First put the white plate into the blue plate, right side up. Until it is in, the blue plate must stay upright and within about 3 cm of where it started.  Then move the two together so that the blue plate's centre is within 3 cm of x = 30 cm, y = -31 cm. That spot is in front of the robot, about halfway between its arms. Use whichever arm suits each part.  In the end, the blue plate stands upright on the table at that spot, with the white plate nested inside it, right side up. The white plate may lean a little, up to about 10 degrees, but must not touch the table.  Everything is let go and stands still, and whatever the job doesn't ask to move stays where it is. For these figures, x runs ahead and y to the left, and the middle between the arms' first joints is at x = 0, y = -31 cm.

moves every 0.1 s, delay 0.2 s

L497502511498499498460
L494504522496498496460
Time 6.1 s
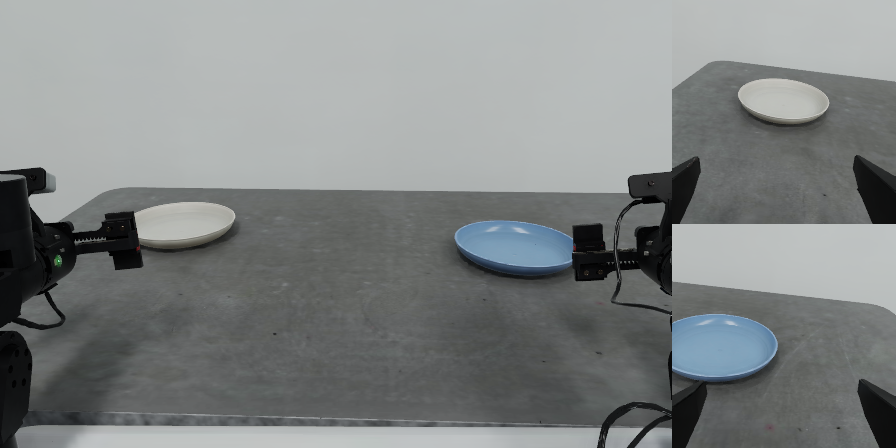C519 R588554398518515597598485485090 L428554399498515599600491503090

L490501538495496492460
L487497550495495490479
L484496559495493489491
L484499562494493488500
L484503562492493487500
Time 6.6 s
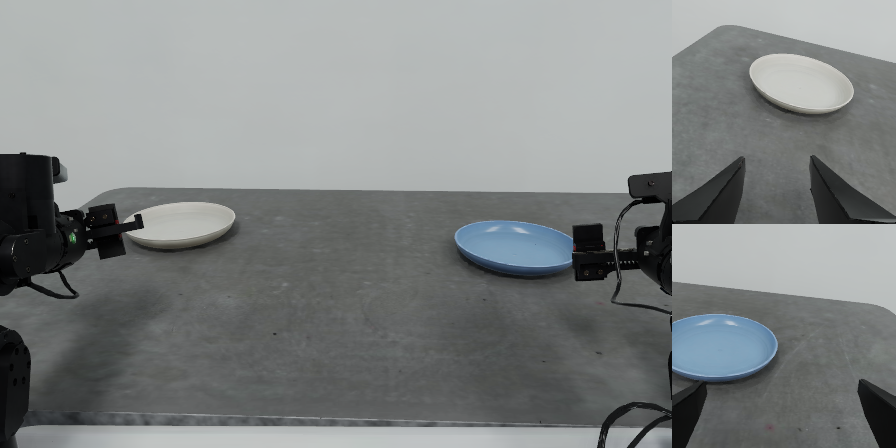C519 R588554398518515597598485485090 L423560414494531595597482512037

L484508561490493487500
L484512560488493487500
L484516558486493486500
L484517557486493486500
L484518556485493486500
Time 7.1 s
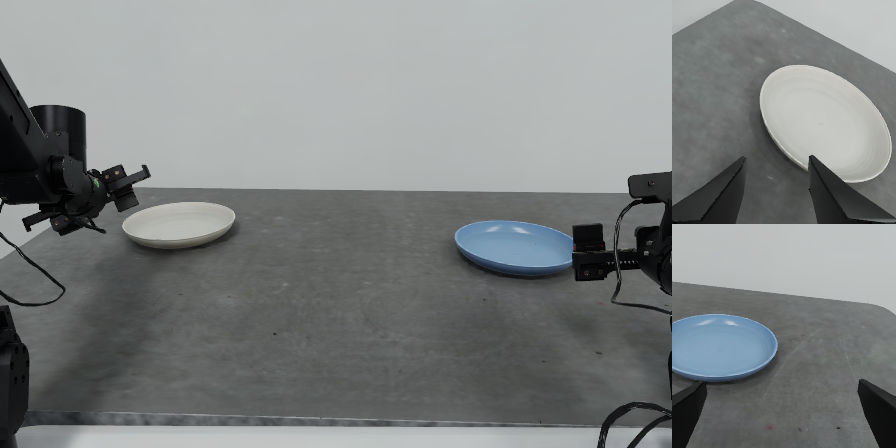C519 R588554398518515597598485485090 L415562445490547588590466528036

L487517545487494489500
L491516533489495491500
L495514519492497494500
L497511509494498496500
L499508503497499498500
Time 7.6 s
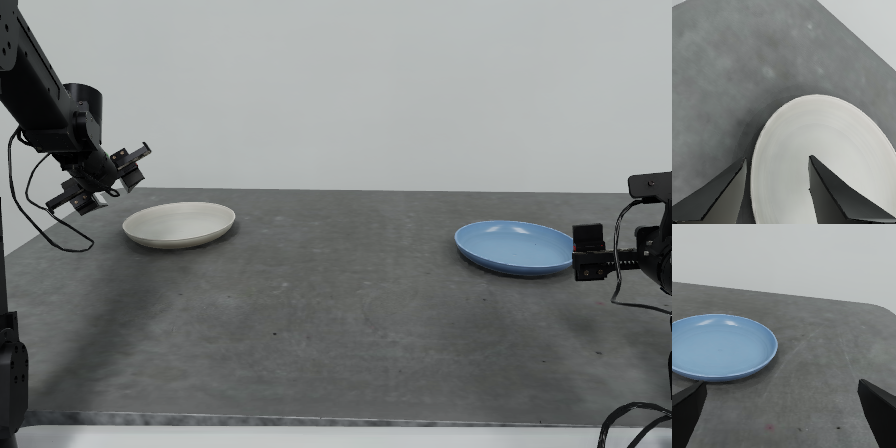C519 R588554398518515597598485485090 L409566469492562578580457543036

L500506501
L500505501
L500505500
L500505500
L500505501
L500505501
L500505500
L500505500
L500505501
L500505500
L500505500
L500505500
L497519502498501500492
L494534504498501500492
L497539504499501501495
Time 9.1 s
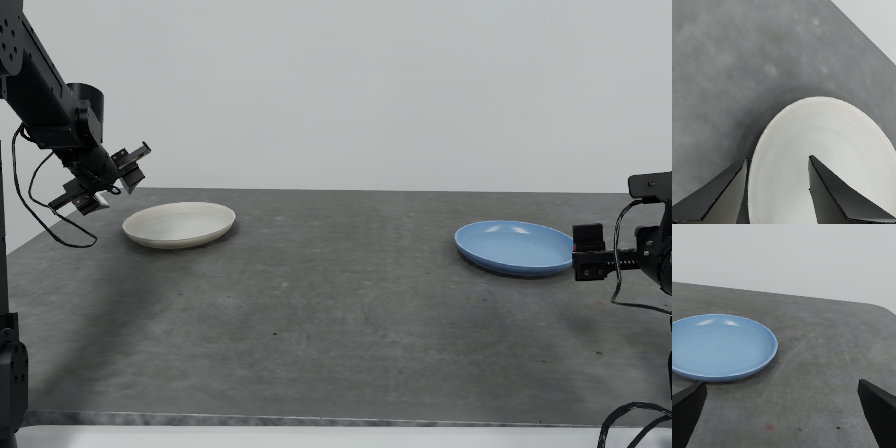C519 R588554398518515597598485485090 L408568471492565576578456545034

L503534505
L504520505
L503511504
L501505502500500501472
L501504501499500501472
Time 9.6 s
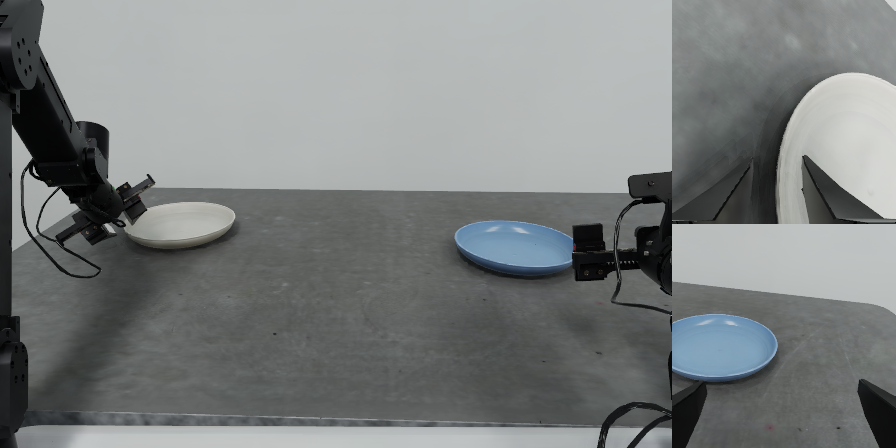C519 R588554398518515597598485485090 L408581472493565575578456545028

L500504500499500501486
L500504500
L500503500
L500503500
L500503500
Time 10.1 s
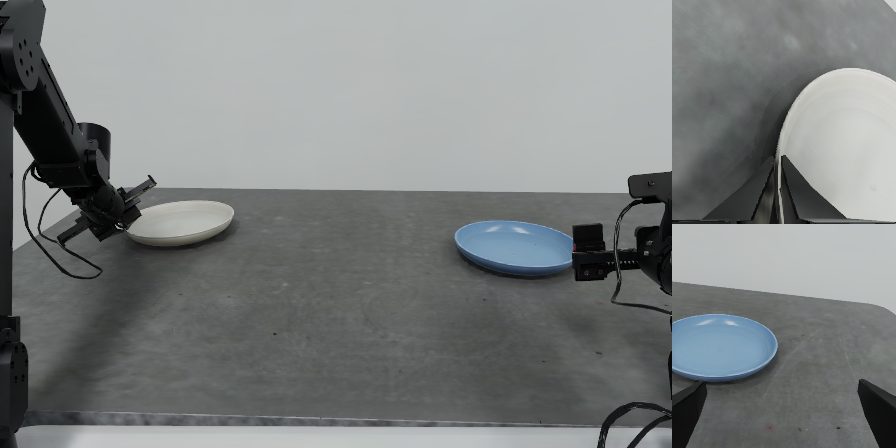C519 R588554398518515597598485485090 L408581472493565575578457545003

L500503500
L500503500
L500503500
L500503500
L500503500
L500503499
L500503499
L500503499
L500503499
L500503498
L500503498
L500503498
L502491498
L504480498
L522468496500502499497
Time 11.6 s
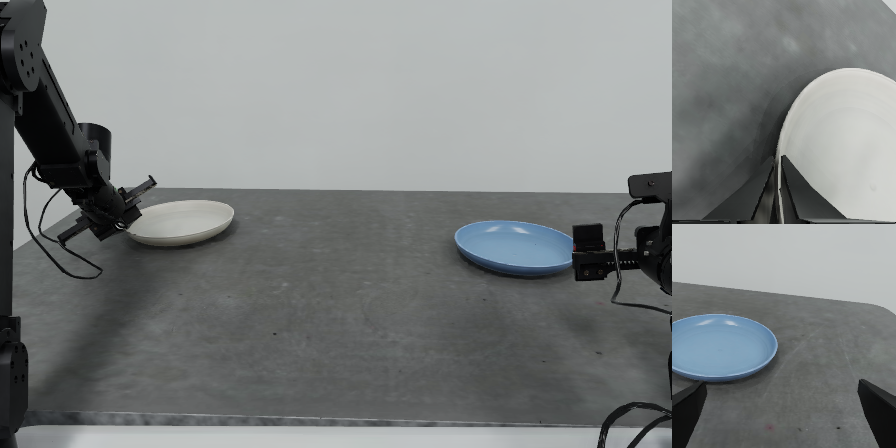C519 R588554398518515597598485485090 L408581473493565575579457545003

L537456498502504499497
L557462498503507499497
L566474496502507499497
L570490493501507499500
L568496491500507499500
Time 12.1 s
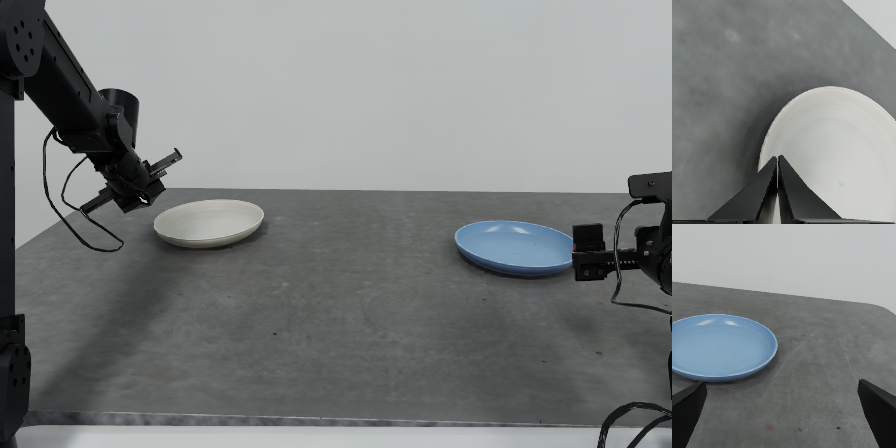C519 R588554398518515597598485485090 L425569471497566575582458539000

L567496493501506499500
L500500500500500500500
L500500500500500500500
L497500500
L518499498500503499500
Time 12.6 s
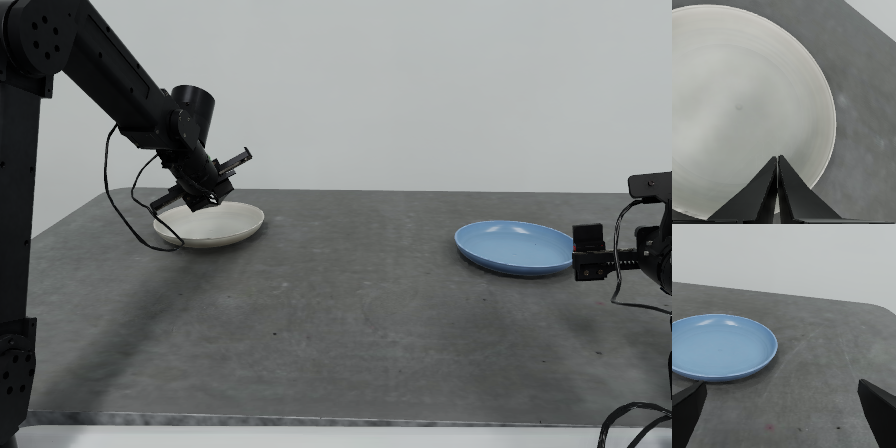C519 R588554398518515597598485485090 L448568468504566575585458532000

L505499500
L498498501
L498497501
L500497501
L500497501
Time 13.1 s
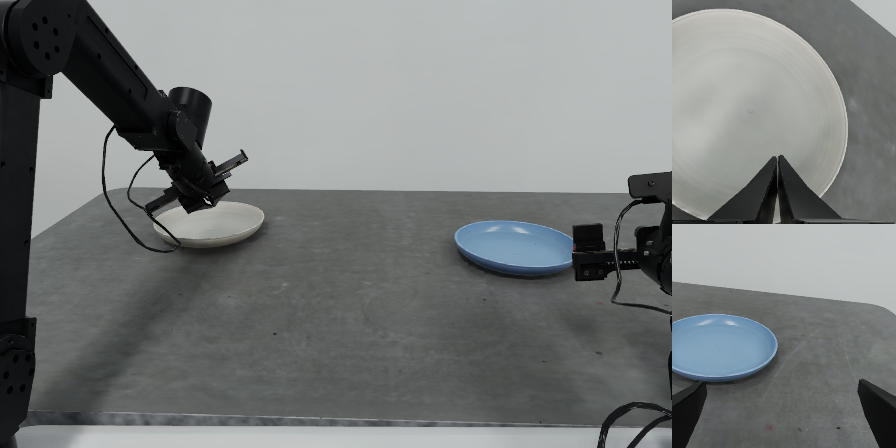C519 R588554398518515597598485485090 L449569467505567574586459532000

L495497500496498496536
L489496499491496492536
L479497496484494486525
L473500493477492482507
L470502490473491480500
L469503487470490479500
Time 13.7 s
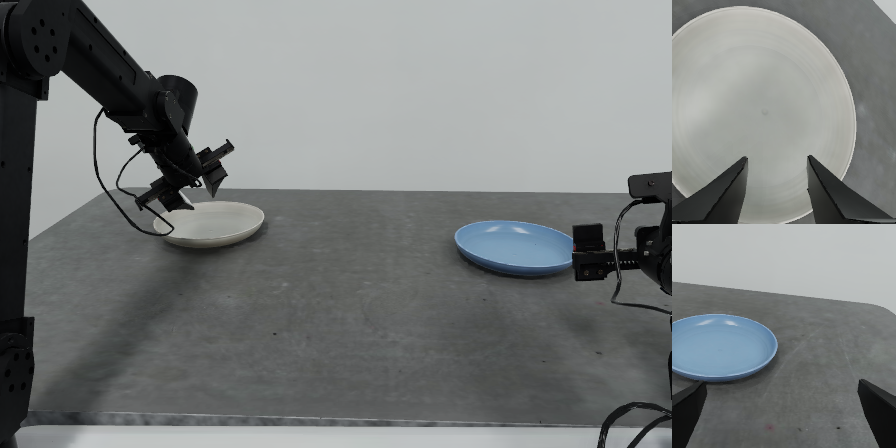C519 R588554398518515597598485485090 L443568468509576565579455542034

L477503486474492481500
L483503486479494484500
L492502490486496490500
L496500493492498494500
L500499496496499497500
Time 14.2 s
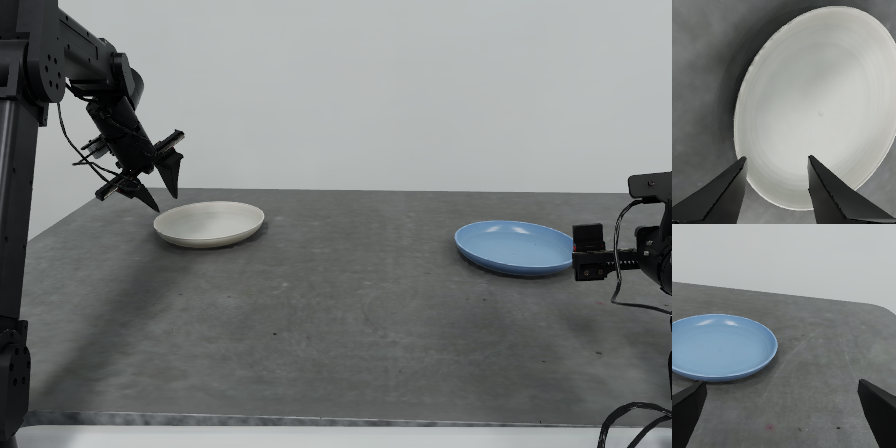C519 R588554398518515597598485485090 L430568465524590536559457568035

L500498498
L501498499
L501498500
L501498500
hold
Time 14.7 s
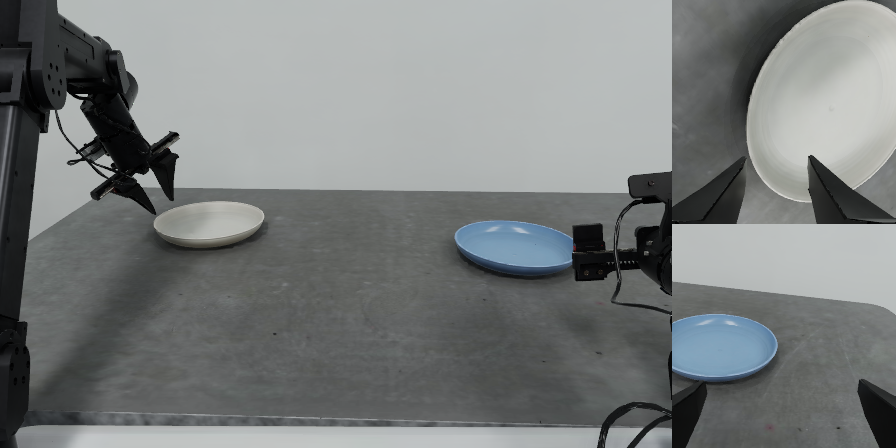C519 R588554398518515597598485485090 L429568464526591531557459571035

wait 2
L499508498500500499492
L497517497501500499492
L496524498501500499495
L497524503503500499500
L501520506503500499500
L502519507
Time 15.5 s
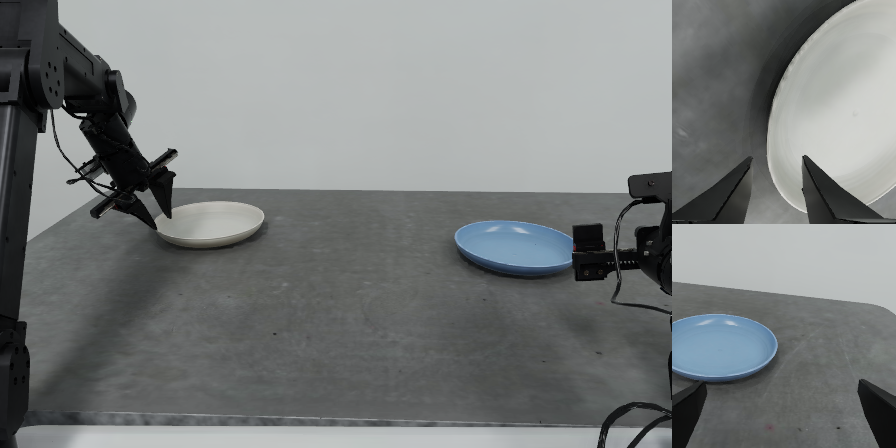C519 R588554398518515597598485485090 L429576462527591530556460573028

L502512505
L502507503
L502502502501500500472
L501502501501500500472
L501501500500500500486
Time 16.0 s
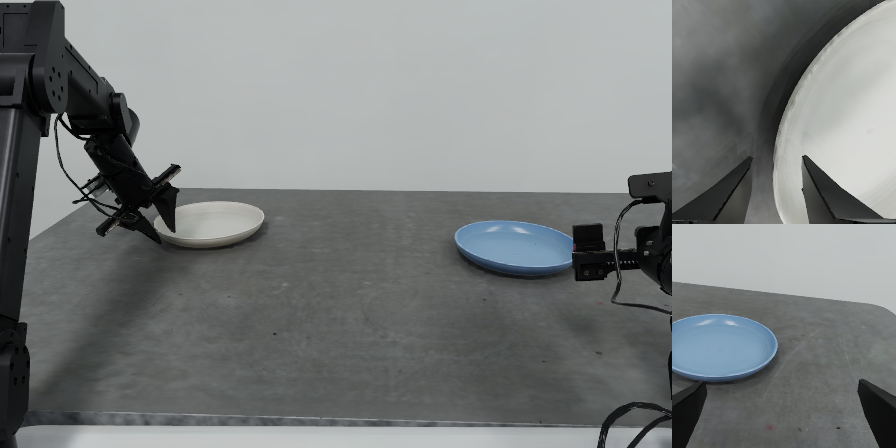C519 R588554398518515597598485485090 L429582464528591532555458572021

hold
hold
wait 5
L503492499
L505484498501501500497
L522481492501504500497
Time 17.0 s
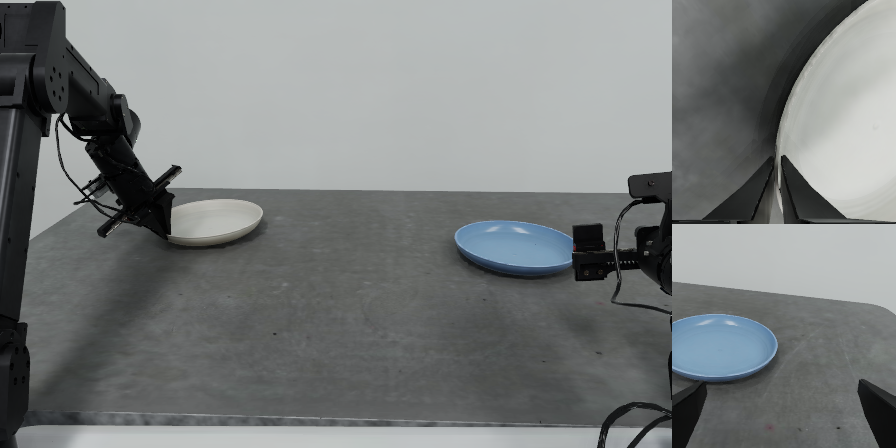C519 R588554398518515597598485485090 L430583464528591532555458572003

L536479487502506500497
L552486481501509500497
L557493478501509499497
L558496478502509500497
L557495480503509500497
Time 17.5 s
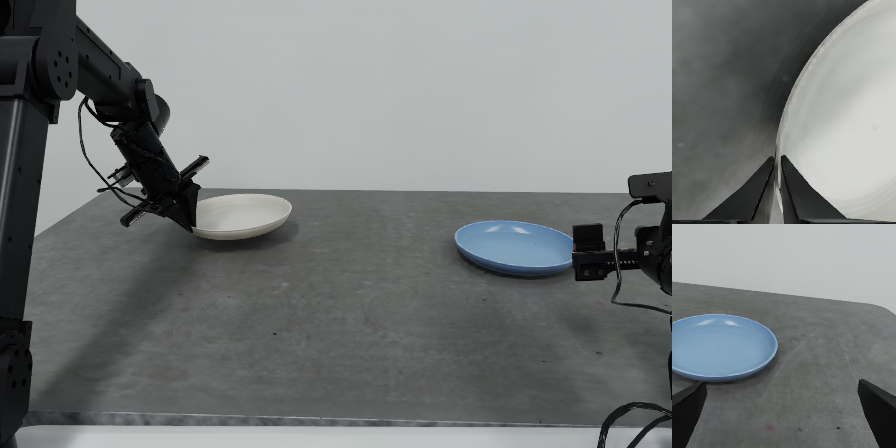C519 R588554398518515597598485485090 L445577457530591528562459567003

L557494481503509499497
L557495480502508499497
L548500484502507499497
L540504487502506499497
L523508494502503500497
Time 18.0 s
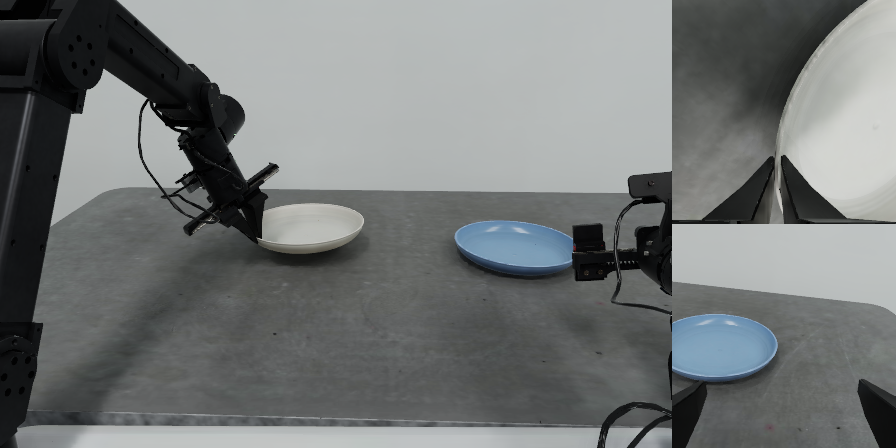C519 R588554398518515597598485485090 L474577446535591523572459556003

L512511498
L503510501
L501507503
L501501503
L501500502
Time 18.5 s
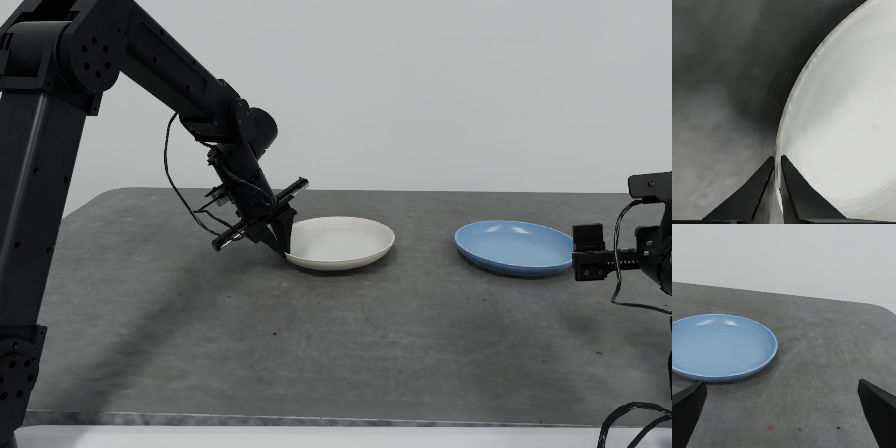C519 R588554398518515597598485485090 L482582442535591522574459552003

hold
L500499502
L500499502
L500499502
L500499502
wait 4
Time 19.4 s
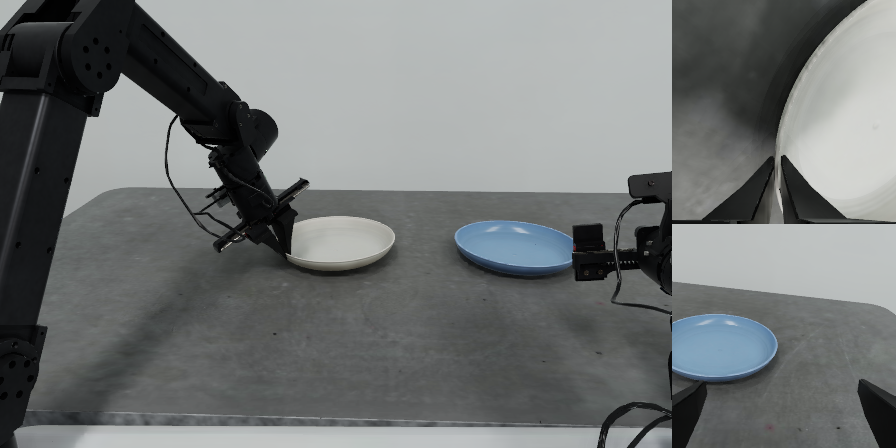C519 R588554398518515597598485485090 L483582443536591523574458552003

R491502506496501504460 L500499500500500500535
R483504512492501507460 L500499500500500500535
R472499520488504513461 L499498499500500500525
R464487528487506518480 L499497499500500500507
R457486535486507522492 L496488496
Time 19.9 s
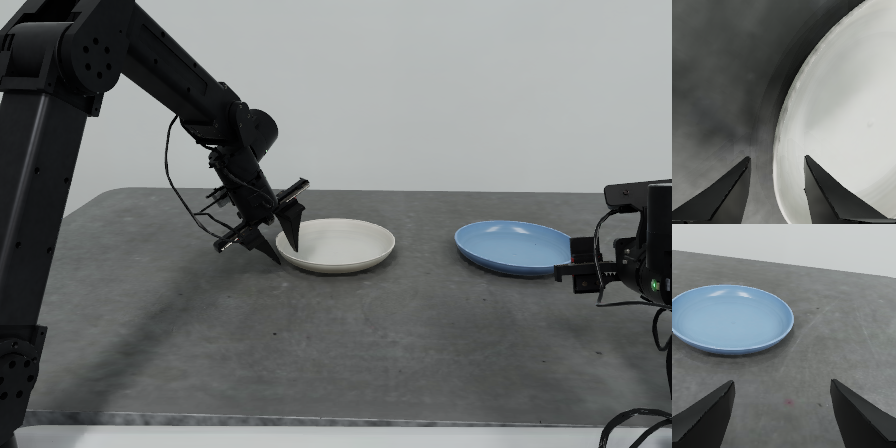C519 R583562400516530594598487487050 L483582443536590523574457552033

R455492536483508524500 L493479494
R452497536480508525500 L490472492
R449500536479507525500 L489471492
R448501535478506524500 L485474489
R447502534477506524500 L482476487
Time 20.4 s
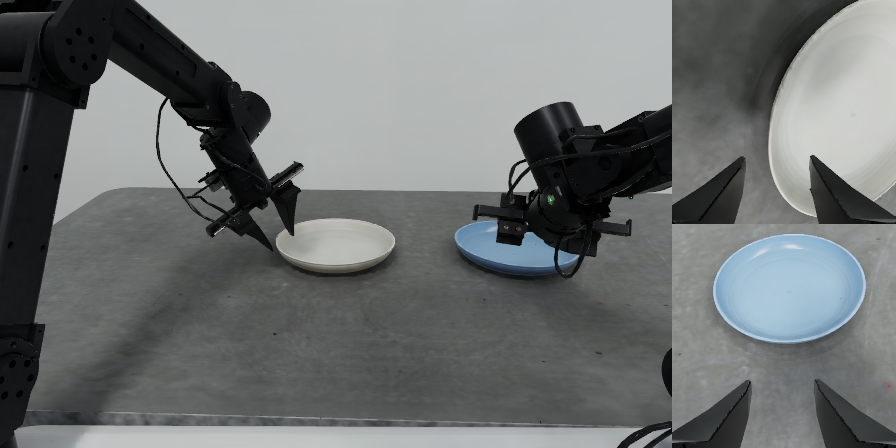C519 R562563415510563577597511478037 L480574442536590524574456552037

R446502534477506524500 L478479485
R447503533477505523500 L475482483
R447503533476505523500 L470486480
R447503533476505523500 L467488479
R457502527480505519500 L470491480
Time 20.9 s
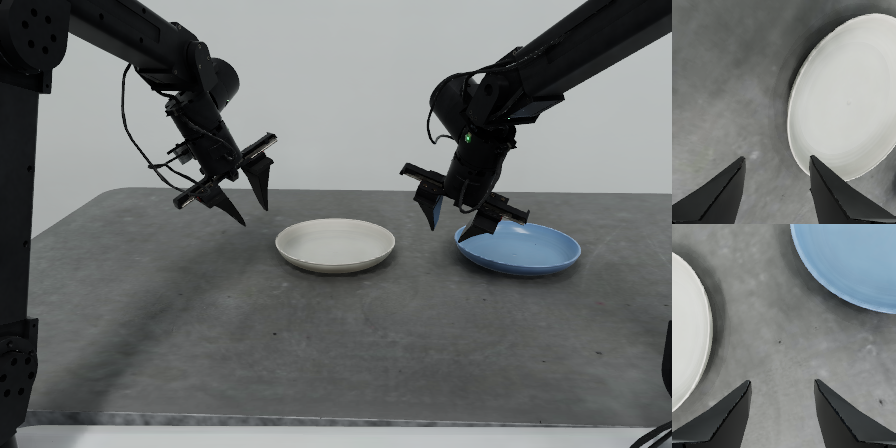C519 R537568431487588547587533462037 L470563437536590525573457552037

R466500520484504515500 L475493482
R478497514490502509500 L484496487
R487496509495501506500 L491498491
R494495506498501503500 L497500494
R496494506 L499500496
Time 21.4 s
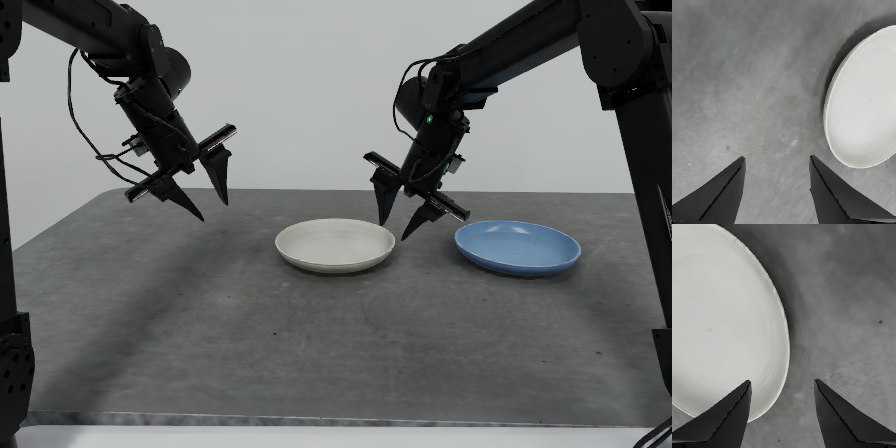C519 R521571440468592523575539448037 L458559431536590524574457552037

R497494507 L500499496
R497494507 L500500496
R497494506 L500499497
R497494506 L500499497
R498494506 L500499497
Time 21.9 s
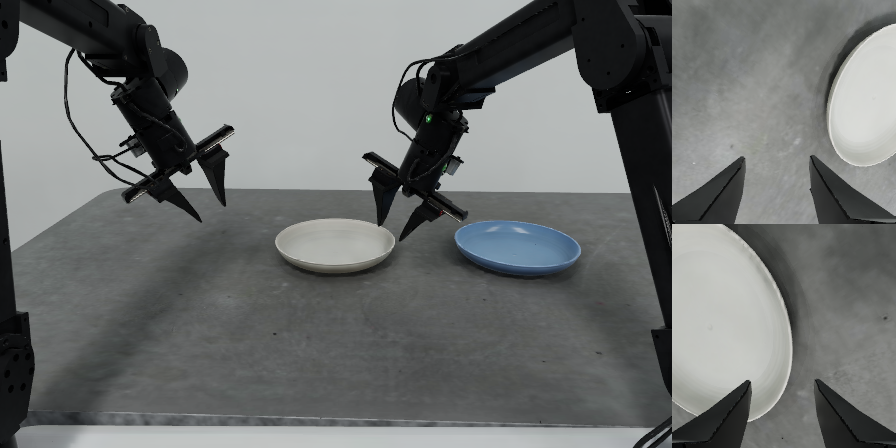C519 R521571440467592521575539446037 L458559430536590524574457552037

R498494506 L500499497
R497494506 L500499497
R497494506 L500499497
R498494506 L500499498
R498494506
R497494506
R497494506
R497508509501501501491
R496521511501501501491
R494528511501501500495
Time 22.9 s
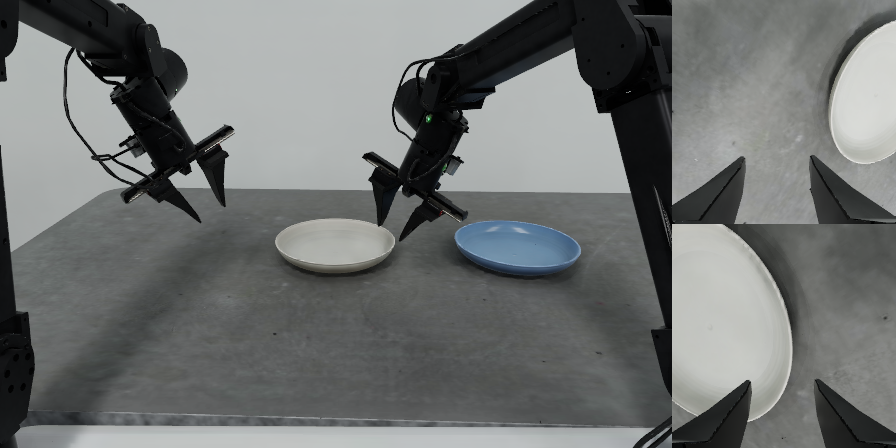C519 R521571440467592522575539446035 L458559430536590523574457552037

R492526511
R493514511
R495506510
R496499509502501501472
R497498507502500501472
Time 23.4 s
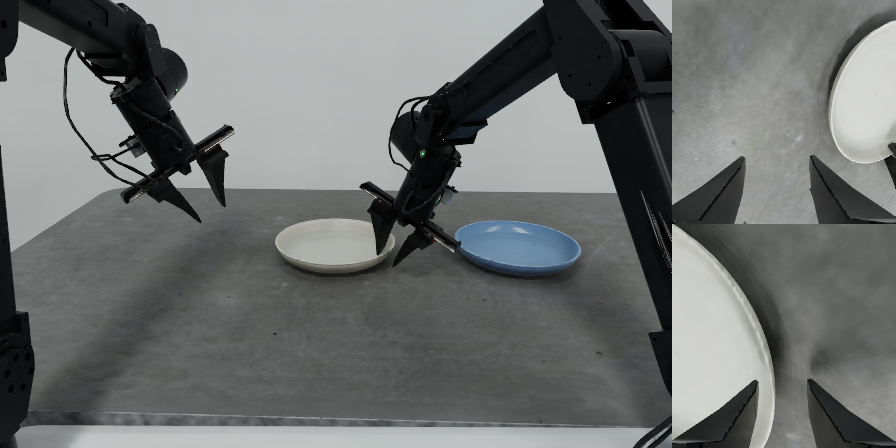C519 R520583442467592521574539445028 L458559430536590523574457552037

R498497506502500500486
R499499504
R499499504
R500499504
R500499504
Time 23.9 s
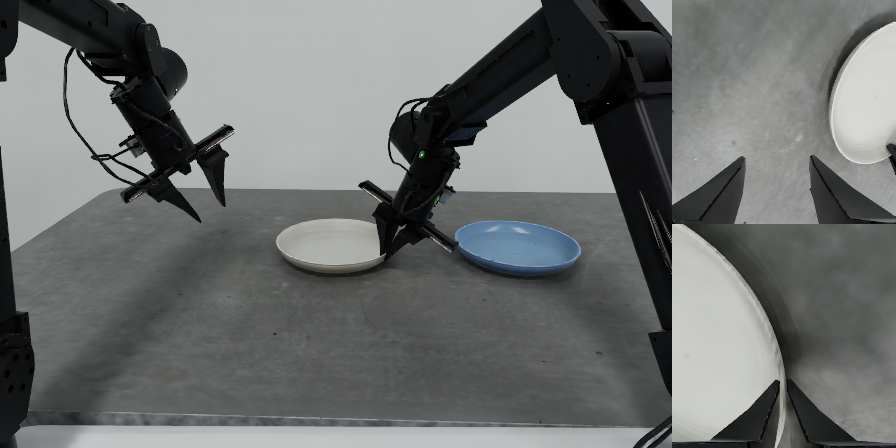C519 R519583443466591523574541446003 L458559430536590523574457552037

R499499504
R500499504
R500499504
R499499504
R499499504
R500499504
R500499504
R500499504
R500499504
R500499504
R500499504
R500499503
R500500502
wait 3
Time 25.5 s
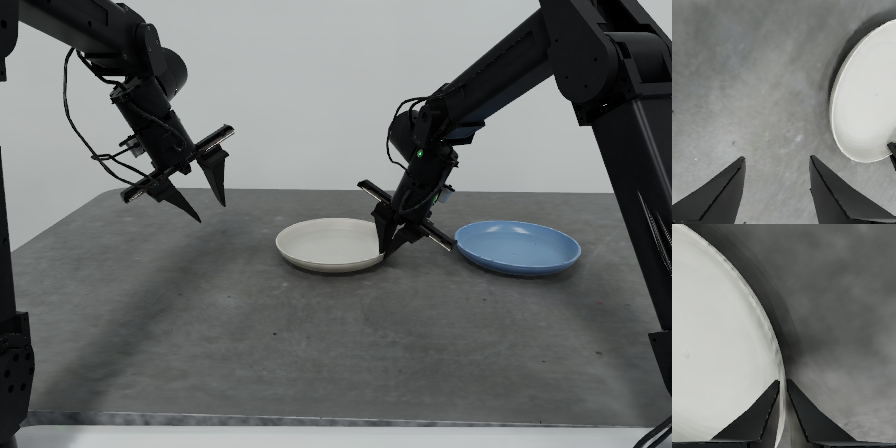C519 R519583444466591523574541446003 L458559430536590523574457552037

R502493500
R504487500
R515476499
R523465500
R538464501501500503497
R549469501502500504497
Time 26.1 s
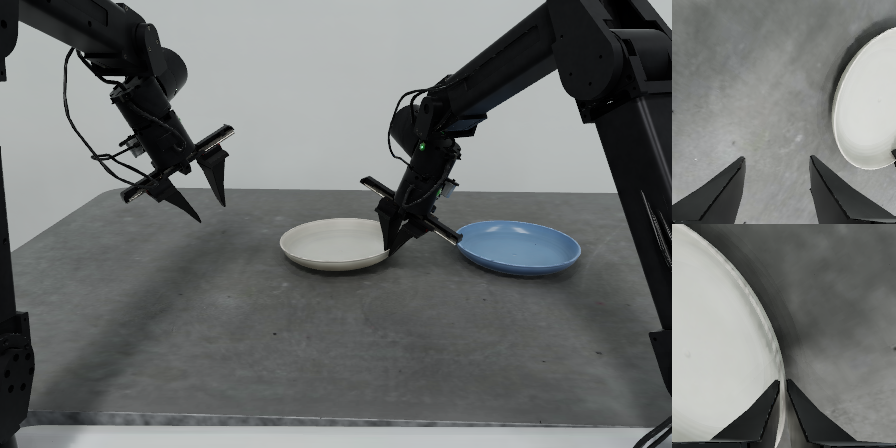C519 R522579442470593521575537445003 L458559430536590523574457552037

R556481498501499504497
R556489497500498503497
R555493497501498504497
R555493497502498504497
R554493497502497504497
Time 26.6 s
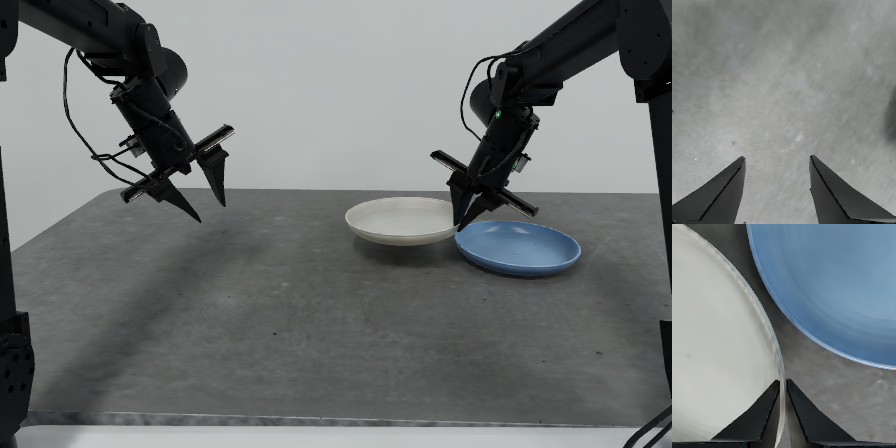C519 R550571443471593522572537442003 L458559430536590523574457552037

R554492498502497504497
R554493498503497504497
R554493500503497504497
R543495501503497504497
R532496501503497504497
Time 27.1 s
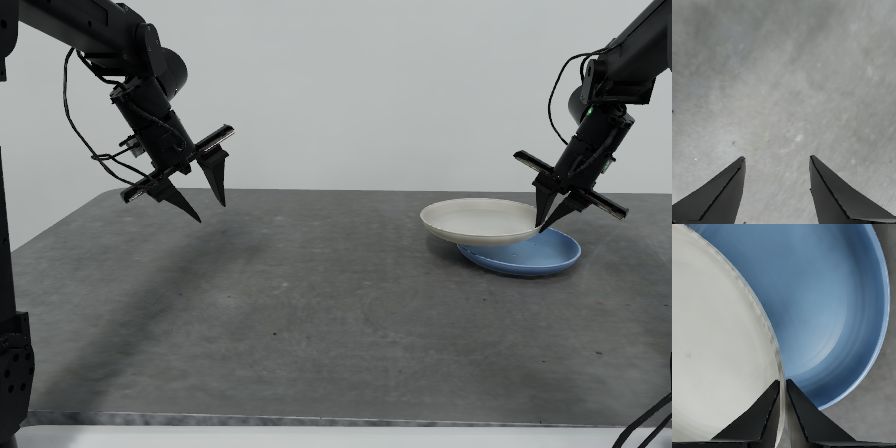C519 R580571441470593522571537440003 L458559430536590523574457552037

R514495503504497504497
R503495504504497505497
R496494504504498505497
R494494504503498505497
R494493504503499504498
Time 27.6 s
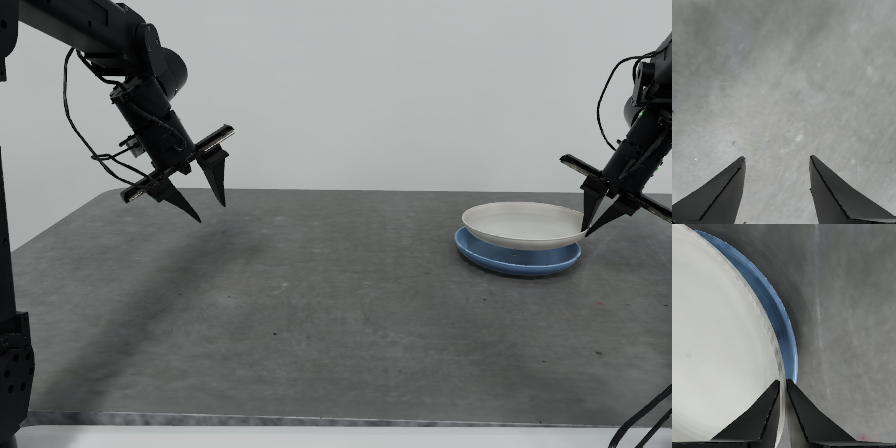C519 R594572440470593521572537441003 L458559430536590523574457552037

R494493504503499504497
R494493505504499504497
R494493505504499504497
R495493505504499504497
R495493504504499504497
R494493504504499504497
R494493505504499504497
R494493504503499504497
R494493504503499504497
R494493504503499504497
R494493504504499504497
